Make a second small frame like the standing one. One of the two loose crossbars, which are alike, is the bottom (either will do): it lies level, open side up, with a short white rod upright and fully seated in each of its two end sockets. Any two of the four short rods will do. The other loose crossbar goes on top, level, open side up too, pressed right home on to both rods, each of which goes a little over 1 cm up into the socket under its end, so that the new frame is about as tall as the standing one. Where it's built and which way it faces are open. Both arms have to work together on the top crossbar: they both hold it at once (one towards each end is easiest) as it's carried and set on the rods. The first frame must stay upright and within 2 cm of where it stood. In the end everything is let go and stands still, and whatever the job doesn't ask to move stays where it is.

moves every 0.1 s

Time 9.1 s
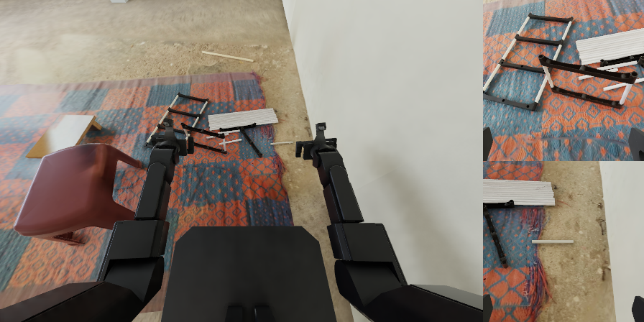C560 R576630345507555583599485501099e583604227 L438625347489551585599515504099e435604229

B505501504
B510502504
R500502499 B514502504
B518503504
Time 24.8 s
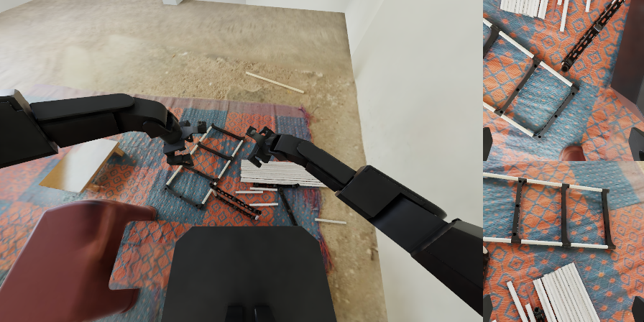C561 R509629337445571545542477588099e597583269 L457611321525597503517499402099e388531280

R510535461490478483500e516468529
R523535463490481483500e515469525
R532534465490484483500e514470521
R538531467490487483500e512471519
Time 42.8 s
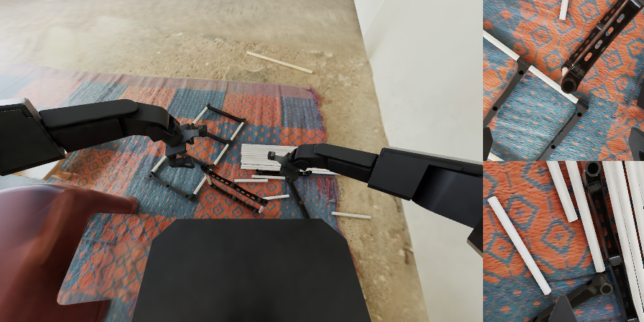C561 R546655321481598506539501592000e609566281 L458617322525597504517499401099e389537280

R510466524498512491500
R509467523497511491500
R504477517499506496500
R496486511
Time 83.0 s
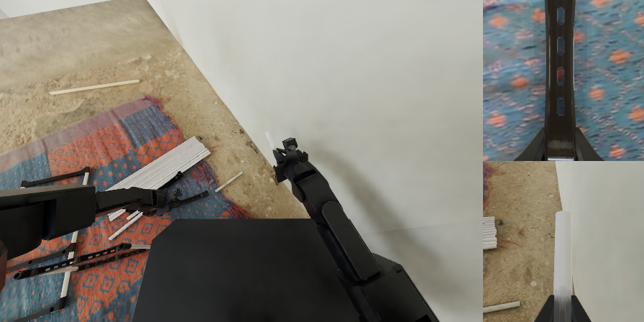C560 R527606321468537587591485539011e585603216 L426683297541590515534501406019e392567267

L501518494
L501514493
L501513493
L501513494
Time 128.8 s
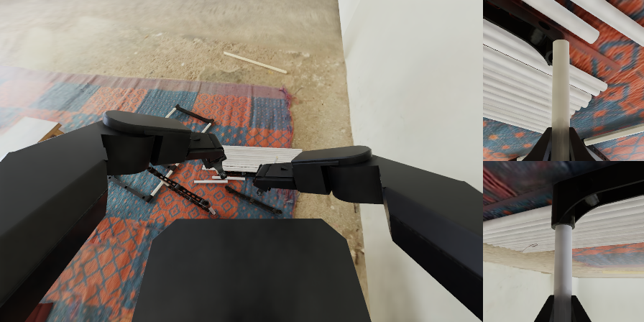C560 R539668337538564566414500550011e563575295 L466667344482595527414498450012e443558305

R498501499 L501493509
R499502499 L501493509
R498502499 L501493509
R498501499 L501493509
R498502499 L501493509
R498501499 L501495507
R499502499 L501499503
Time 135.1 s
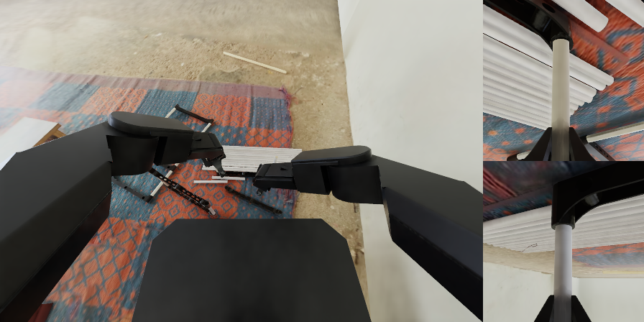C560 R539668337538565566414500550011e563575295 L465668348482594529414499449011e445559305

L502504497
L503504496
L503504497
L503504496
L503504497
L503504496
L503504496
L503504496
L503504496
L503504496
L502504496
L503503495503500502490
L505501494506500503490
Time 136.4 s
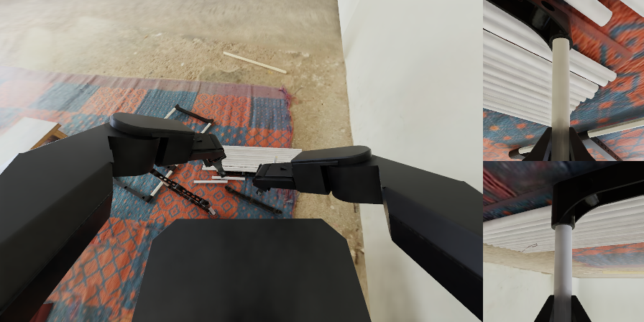C560 R539668337538565566414500550011e563575295 L465668348479592534414499450012e445560304

L504501490506500503490
L503501489506500503490
L504501489506500503490
L504502488506500502490
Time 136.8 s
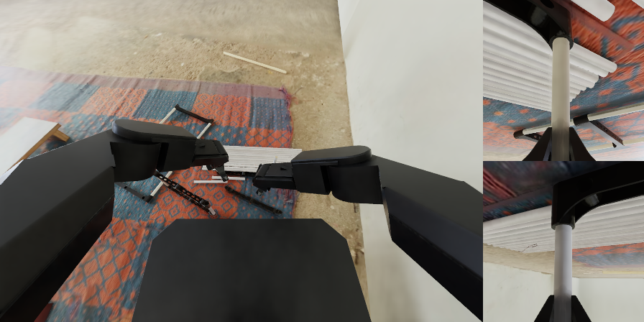C560 R539668337538565566414500550011e563575295 L466667347473585545413498450011e445563303

L504502489506500502490
L504503488506499502490
L504504488505499502490
L503505488505500503490
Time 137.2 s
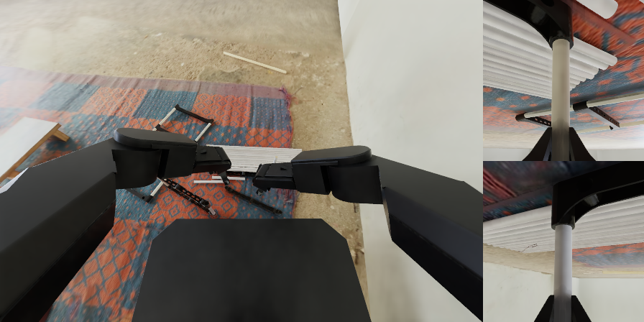C560 R539668337538565566414500550011e563575295 L467666345468578554413499450011e444566300

L504505489506500503490
L504505488506500504490
L504505489505499503490
L504506489505500503490
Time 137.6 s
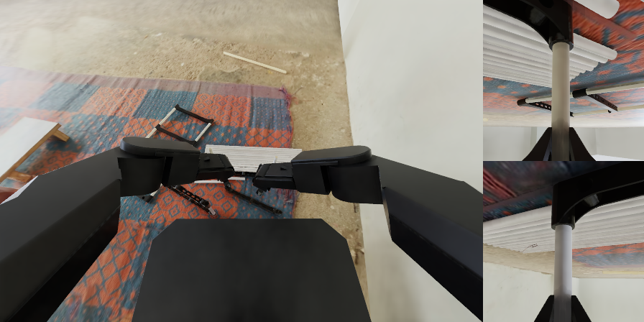C560 R539668337538565566414500550011e563575295 L468666343463569563413500450011e446570298

L505506489506500504490
L505506489506500504490
L504504494503499502490
L503502498
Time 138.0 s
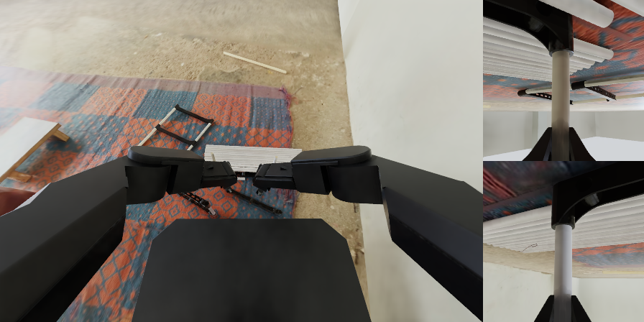C560 R539668337538565566414500550011e563575295 L469667340460562568413499450011e448574295

L502501500
L502501499
L502501499
L502501499
L502501500
L502501500
L502501500
L502501499
L502501499
L502501500
L502501500
L502502499
L502503499
L502504499
L502505499
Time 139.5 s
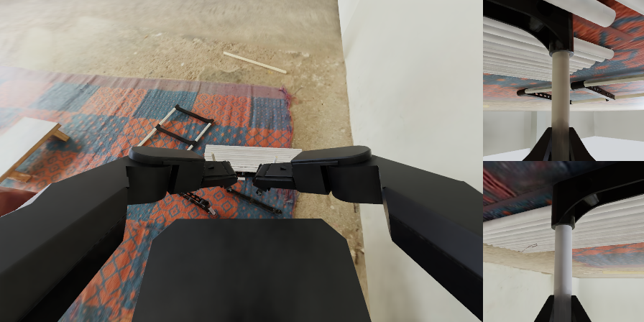C560 R539668337538565566414500550011e563575295 L469668341460562567414499450011e448574295

L502505498
L502505497
L501505496
L501505496
L501505496
L501505496
L501505496
L501505496
L501505496
L501505496
L501505496
L501505496
L501505496
R501500499500500500514 L501504497499501499514
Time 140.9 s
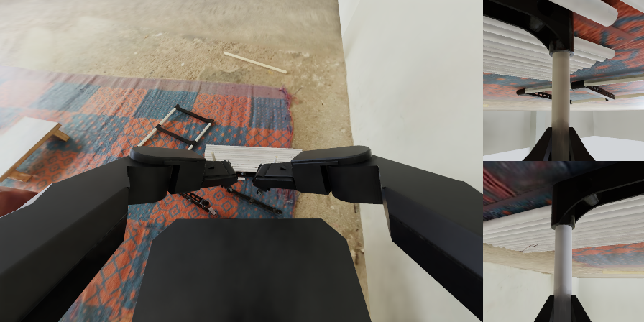C560 R539668337539565566414500550012e563575295 L469668341460562568414499449012e449574295

R501500499500500500514 L501504497498501499513
R501499500501500500537 L501502498498500499535
R500495504502499500527 L498498503500500500526
R494485496498500502516 L503489496498500499518
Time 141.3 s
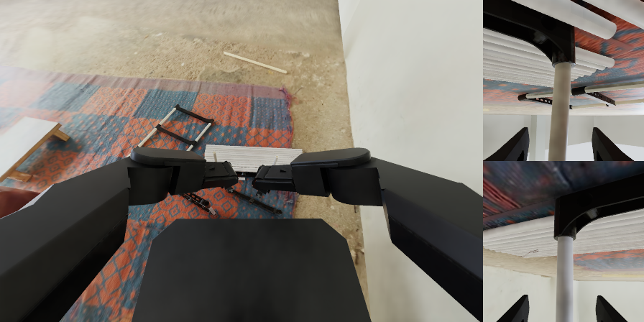C560 R538669333538566564413501550048e564576294 L470669339461564566414499450046e448575295

R490478485495500503500 L508483486495500498505
R490481492497500504500 L509484491497501496500
R492481494496503506500 L501483491495498495500
R495479489492507507500 L496480486492494494500
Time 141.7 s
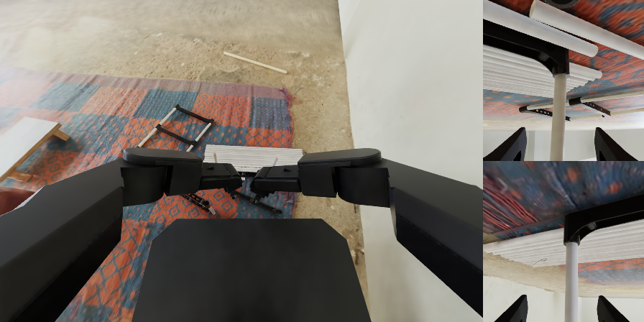C560 R535666324536575555415502553049e569575294 L475666330463573558415498448049e444574294

R500480488490510510500 L495480488491491492500
R504484492491512510500 L493484491491490491500
R508487494492513509500 L490486494492489491500
R509489492492513509500 L486488492491488491500
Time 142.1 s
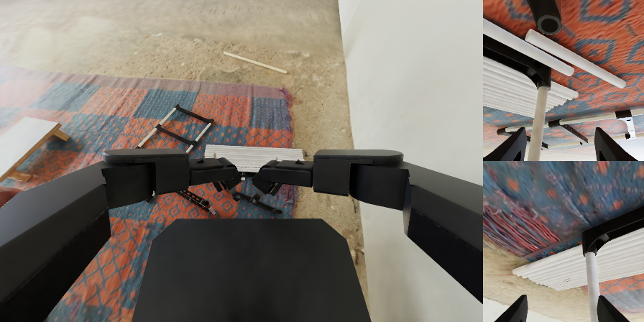C560 R535662317532587536425500566049e579574293 L475663322466585539423499436049e436573293

R509492492492513510500 L486490493491488491500
R510495491492513510500 L489491493492488491500
R511497495492514510500 L492495493492488490500
R512498499493514510500 L493498492491488490500
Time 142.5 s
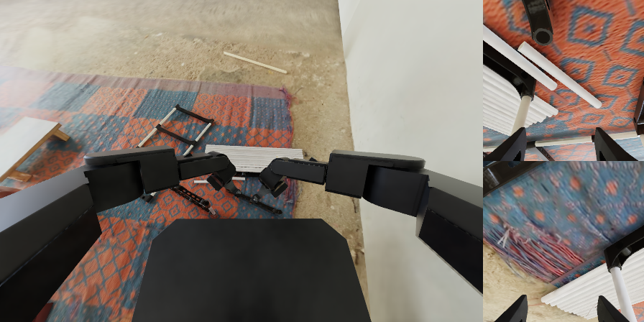C560 R537662311523596518438500579049e587573290 L474661317474594522435500424049e429572292

R513499502494514510500 L493502493491488490500
R514501502494514511500 L493503497493488490500
R516503504495515511500 L493504500493487490500
R517504505495515510500 L491507501493487490500e488496498
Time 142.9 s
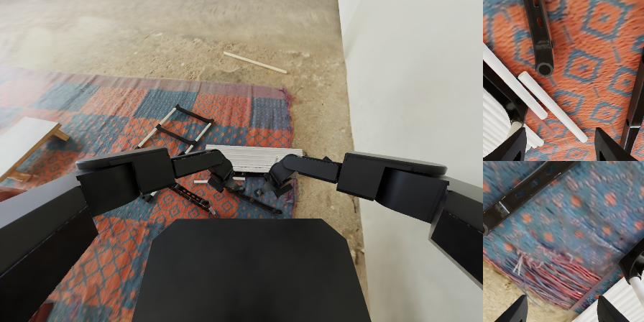C560 R539663309506600504454499589049e595573286 L479663314490599507447501415049e425573290

R517505505495515510500 L491508503493487490500
R519506507496516510500 L490508504494487491500
R521506507497516510500 L490508505495486490500
R521506506497516510500 L491509503495486489500
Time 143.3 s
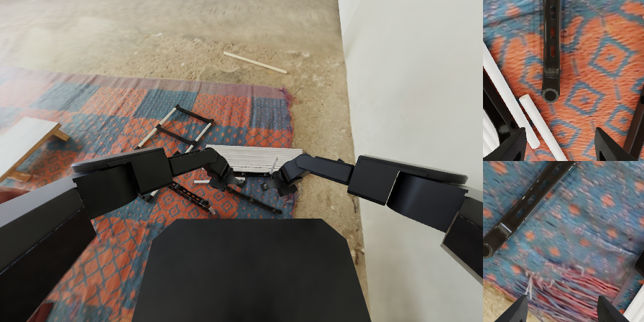C560 R542666308488599497472499596049e601573282 L482666313509600497461501408049e424573288

R520506506498516510500 L490510501495487490500
R519506506498515511500 L491510503495487490500
R516503506499509505500 L489506504497491495500
R518503507500509503500 L487505505498492496500
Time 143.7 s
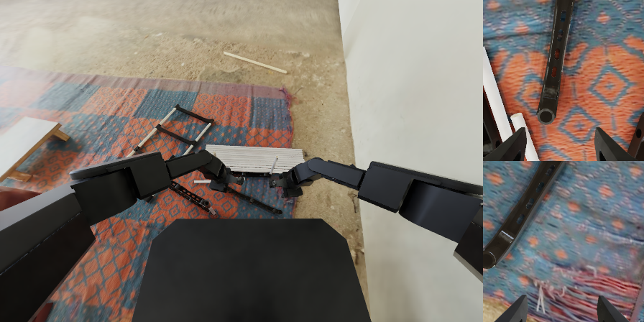C560 R546669307473596497488500599049e606573277 L485669312524597493474500404049e422575286

R511501509501510507500 L491504504498491493500
R515503506500510507500 L489506503498491494500
R518505505500510505500 L487507502498491494500
R516503507500510506500 L489507503499491494500
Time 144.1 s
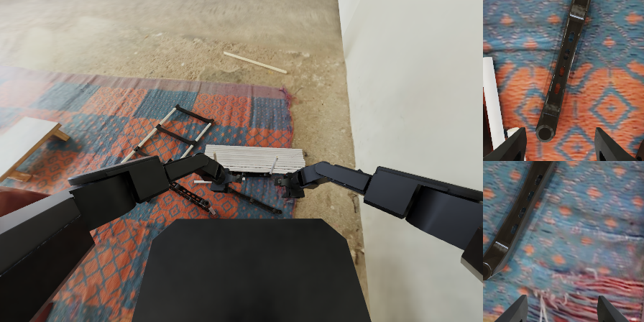C560 R547670307461592500500500600049e609574273 L487670312537593494484500401049e421577283

R514502507501510506500 L489506504499491494500
R515502507501508503500 L488505503499494496500
R512501506500504500500 L485503504500496500500
R508499508 L484501505500498502500
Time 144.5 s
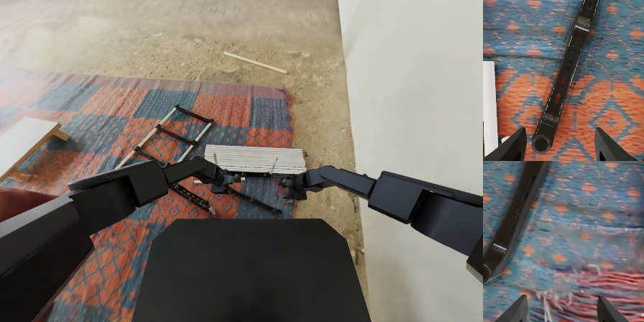C560 R550672307456590503507500600049e611575270 L488672312543590495489499401049e420579281

R505497510 L485500505
R504496510 L486500506
R505496509 L486500506
R504497507 L487499506
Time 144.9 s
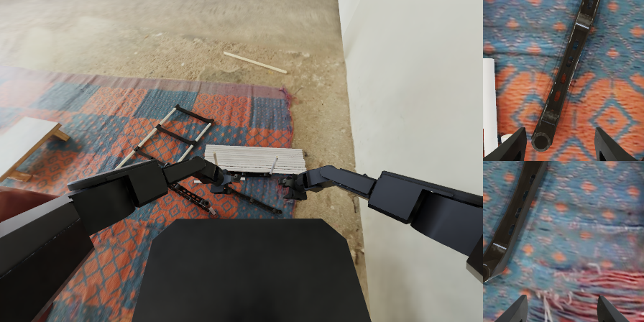C560 R550672307457590502507501600049e611575270 L487672312543590495490499401049e420578281

R504497507 L487499506
R504497507 L487499506
R504498507 L487499506
R504498507 L487499506
R504498507 L487499506
R503497507 L489499506
R504497507 L494499504
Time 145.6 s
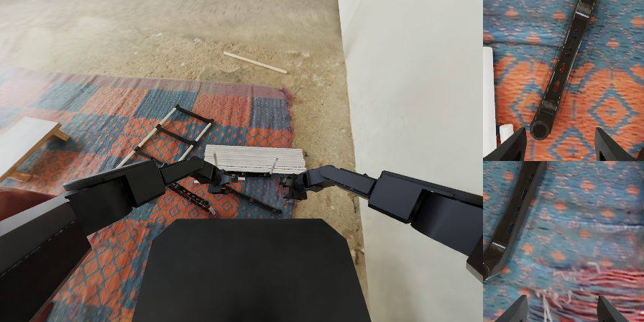C560 R550672307457590503508501600049e611574270 L485672312542591495491499400049e419578281

R503498506 L498499503
R503498505 L499499503
R503498505 L499499503
R503499504 L499499503
R503498505 L499499503
R503498505 L499499503
R503499504 L500499503
R503498505 L499499503
R503499504 L500499503
R503498505 L500499502
R503499505 L500499502
R503498505 L500499502
R503498505 L500499502
R502498504 L500499502
R502498505
R502498504
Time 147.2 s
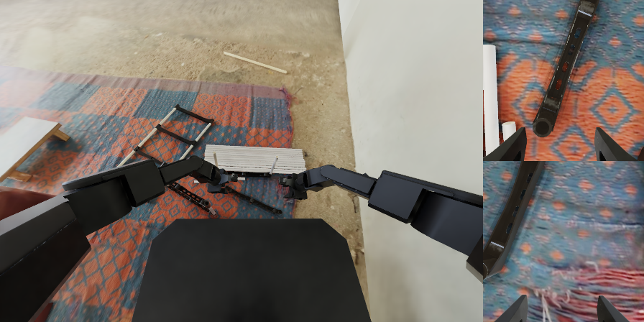C560 R550672308457590503508501600049e611574270 L484672312542591495491499400049e419578281

R502498505
R502498504
R502498504 B500506495
R502498504 B499510489
R502498504 B498515484
R501498504 B496519482
